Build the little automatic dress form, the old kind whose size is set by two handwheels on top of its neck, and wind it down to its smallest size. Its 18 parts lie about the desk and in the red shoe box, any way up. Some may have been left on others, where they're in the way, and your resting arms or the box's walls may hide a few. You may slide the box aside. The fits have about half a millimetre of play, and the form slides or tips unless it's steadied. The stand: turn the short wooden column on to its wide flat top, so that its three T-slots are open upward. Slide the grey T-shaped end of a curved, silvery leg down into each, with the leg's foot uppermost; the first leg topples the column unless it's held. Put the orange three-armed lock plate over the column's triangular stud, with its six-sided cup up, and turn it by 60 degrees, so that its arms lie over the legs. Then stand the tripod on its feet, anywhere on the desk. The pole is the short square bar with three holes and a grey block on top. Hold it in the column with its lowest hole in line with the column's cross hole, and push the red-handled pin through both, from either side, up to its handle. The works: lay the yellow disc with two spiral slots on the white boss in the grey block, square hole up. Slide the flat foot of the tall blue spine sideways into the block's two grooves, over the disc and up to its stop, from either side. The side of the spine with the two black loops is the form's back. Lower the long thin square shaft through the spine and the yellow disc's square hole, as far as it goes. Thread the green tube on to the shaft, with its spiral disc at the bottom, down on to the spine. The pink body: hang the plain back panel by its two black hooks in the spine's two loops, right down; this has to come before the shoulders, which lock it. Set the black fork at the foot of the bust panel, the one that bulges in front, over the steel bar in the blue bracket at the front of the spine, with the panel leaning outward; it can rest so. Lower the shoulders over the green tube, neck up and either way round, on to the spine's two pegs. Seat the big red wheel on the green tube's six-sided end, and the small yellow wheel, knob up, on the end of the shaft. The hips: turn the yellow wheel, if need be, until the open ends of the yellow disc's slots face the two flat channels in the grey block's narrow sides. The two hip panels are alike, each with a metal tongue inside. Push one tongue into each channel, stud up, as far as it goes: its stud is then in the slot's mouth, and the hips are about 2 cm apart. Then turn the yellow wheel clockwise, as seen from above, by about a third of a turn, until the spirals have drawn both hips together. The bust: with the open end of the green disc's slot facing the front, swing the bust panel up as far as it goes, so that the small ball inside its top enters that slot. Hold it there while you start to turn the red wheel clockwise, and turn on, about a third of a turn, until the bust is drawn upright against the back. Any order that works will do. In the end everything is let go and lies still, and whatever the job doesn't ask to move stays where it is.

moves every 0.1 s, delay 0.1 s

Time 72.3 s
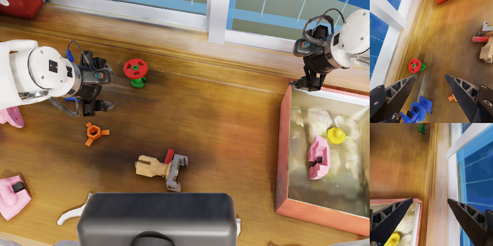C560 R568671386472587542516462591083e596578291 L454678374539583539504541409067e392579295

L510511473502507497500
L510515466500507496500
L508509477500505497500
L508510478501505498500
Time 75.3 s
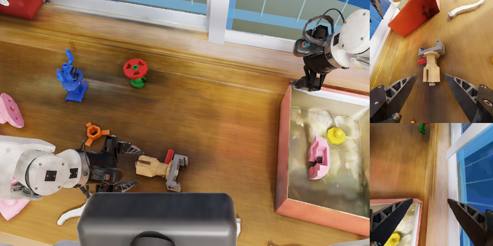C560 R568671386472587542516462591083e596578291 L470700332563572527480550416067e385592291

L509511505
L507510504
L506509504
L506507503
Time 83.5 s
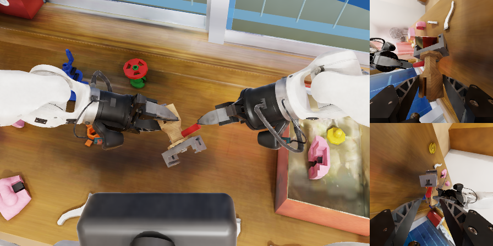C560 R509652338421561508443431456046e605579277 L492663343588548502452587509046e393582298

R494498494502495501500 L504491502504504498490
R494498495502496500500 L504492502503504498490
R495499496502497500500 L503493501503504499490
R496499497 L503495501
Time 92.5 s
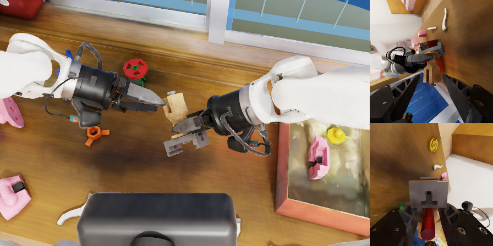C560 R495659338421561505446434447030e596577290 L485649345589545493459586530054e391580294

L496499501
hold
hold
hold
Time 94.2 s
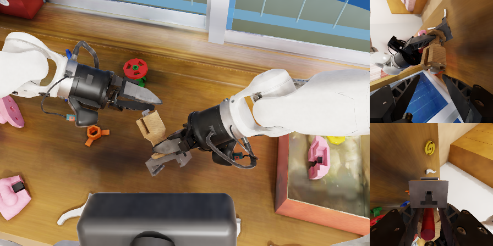C560 R484660328418556495463439430030e592579296 L484649346589545494459586530054e390580293

R490503487503494501490
R491503489502495501490
R491503489502494501490
R490503489503494501490 Le503496502
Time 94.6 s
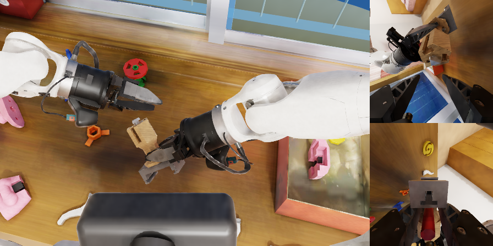C560 R480660323417555491470441425030e589579298 L484649346589545494459586530054e390579293

R490504489503494501490 Le503496502
R490504488502494501490
R490503488502494501490
R491503490502495501490
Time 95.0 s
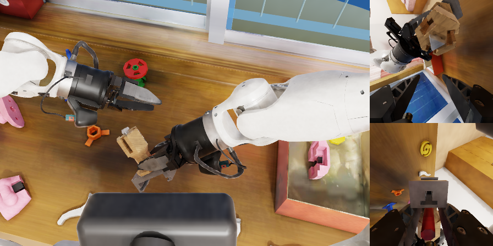C560 R476661319417554486477444420030e587579301 L484649346589545494459586530054e391579293

R495503494501497500490 L497502502497498501500
R499502498 L493505503494495501500
L490509504493492502500
L488509504492491502500
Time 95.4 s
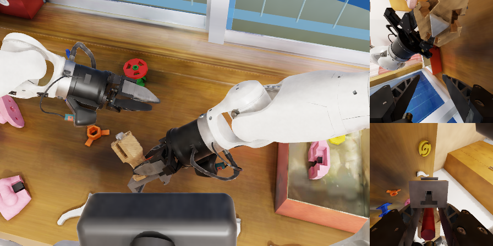C560 R474661317417554484480445419030e585580303 L482650347589545496457587523054e390578293

L489508502492492501500
L492507501495494501500
L491507500494494501500
L490508501492493501500
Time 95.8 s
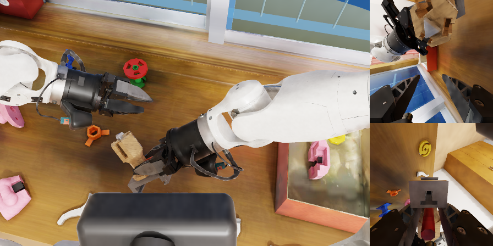C560 R474661317417554484480445419030e585580303 L478653348588547501453588509054e389578291

L488510501492492502500
L492507500495494502500
L492506499494494501500e501494498
L490508499492493501500e501494498
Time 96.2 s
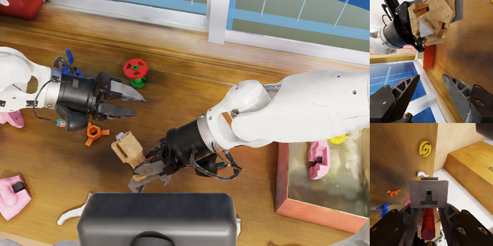C560 R474662317417554484480445419030e585580303 L474656349587549506451587495054e388578289

L489511498492492502500
L492507497494494501500
L492507497494495501500
L490508497493493501500
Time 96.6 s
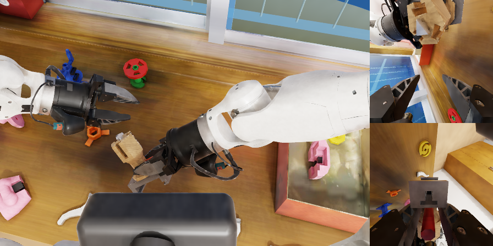C560 R474662317417554484480445419030e585580303 L470659349585551510451585482054e388576288

L489510496492492502500
L492507496494494501500
L493507496494495501500
L491509495493493501500
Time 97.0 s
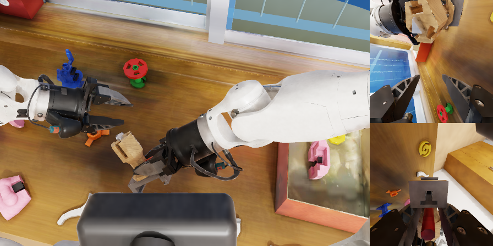C560 R474662317417554484480445419030e585580303 L466662348583554513452582468054e388575286

L490510494493492502500
L492508495494494501500
L492508494494495501500
L491509493493493501500
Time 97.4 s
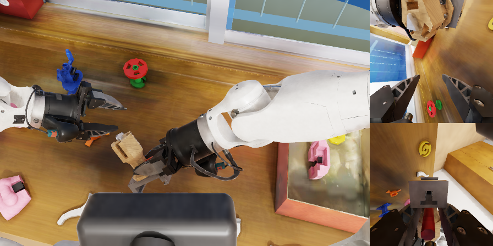C560 R474662317417554484480445419030e585580303 L462666347581557517455578456054e387573285

L491509493492493501500
L492508493493494501500
L492508493494494502500
L491509492493494502500
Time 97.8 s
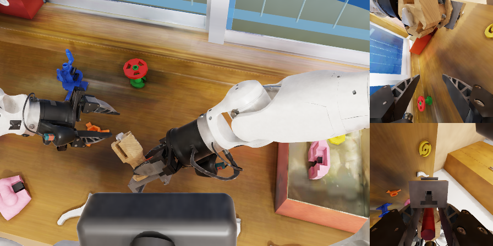C560 R474662317417554484480445419030e585580303 L458669345578560519459572444054e387572283

L491509491493494501500
L491509491493493501500
L492509491493493501500
L492509490493494502500
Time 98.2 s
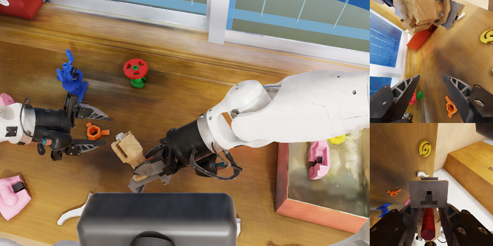C560 R474662317417554484480445419030e585580303 L454673343575563522464565433054e388570282

L492509490493494502500
L492508490494494501500
L495506493496497501500
L495506492495497501500
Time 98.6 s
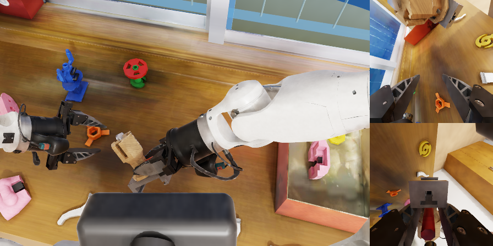C560 R474662317417554484480445419030e585580303 L450676339571566523469558425054e389568282

L493507491494495501500
L492509489494494501500
L493509489494494501500
L495507491495495501500
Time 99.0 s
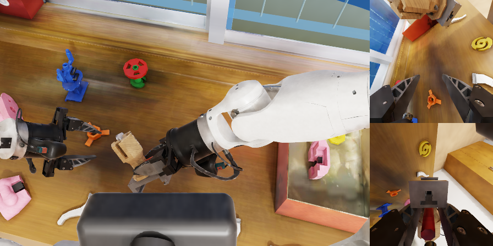C560 R474662317417554484480445419030e585580303 L447679337569569523475552418054e389567281

L495506491495496501500
L493507489494495501500
L492508489494495501500
L493508489494495501500
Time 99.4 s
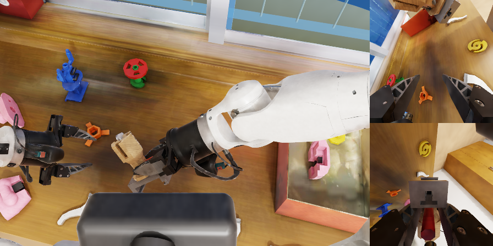C560 R474662317417554484480445419030e585580303 L444682333566572523481545413054e390566281

L494507489494495501500
L494507488495495501500
L494508488495495501500
L494508489494495500500
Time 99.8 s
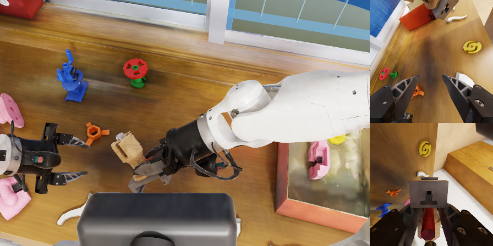C560 R474662317417554484480445419030e585580303 L440685329563574523488539409054e390565281

L494507488494495501500
L493508488494495501500
L497505491496497500500
L496505491496497500500
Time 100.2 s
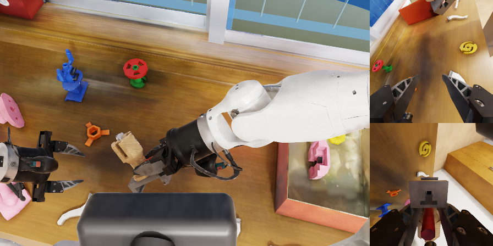C560 R474662317417554484480445419030e585580303 L437687326560577522495532405054e391565281

L495506489495496501500
L494508487495495501500
L494508487495495501500
L494507488495495500500
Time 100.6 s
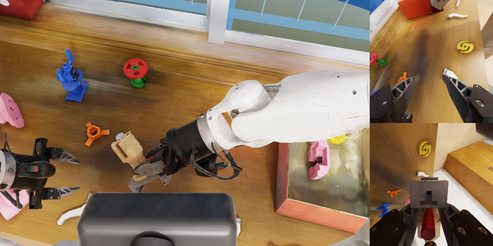C560 R474662317417554484480445419030e585580303 L435690322558579521501526403054e391565281

L496505490495497500500
L496506489495497500500
L495507488496496501500
L495508486495495501500
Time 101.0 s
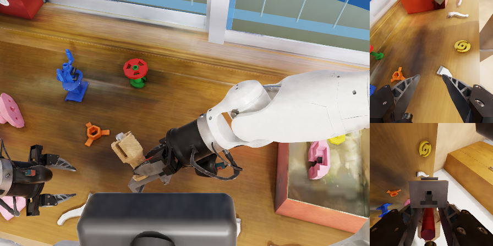C560 R474662317417554484480445419030e585580303 L432692318556581520506520402054e391565281

L496506487495495500500
L495506487495496500500
L496506488496497501500
L498505490496498501500
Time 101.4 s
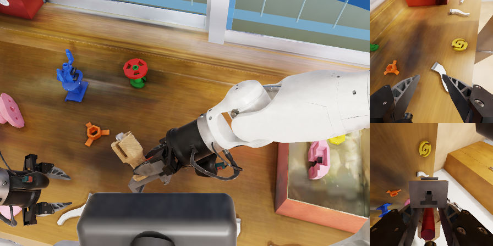C560 R474662317417554484480445419030e585580303 L429695314554582519513514402054e391565282

L498504491497498500500
L497504491497498500500
L498504492497497500500
L499504492497498500500
